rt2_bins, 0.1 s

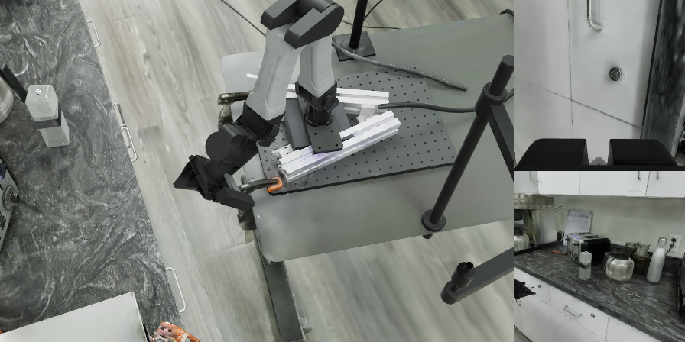R 345 119 147, 76 18 -62, 61 12 78, 0. Camera 321 874 1334, -11 -53 -84, -98 19 0

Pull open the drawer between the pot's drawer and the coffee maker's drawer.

0 123 139 130 127 129 129 255
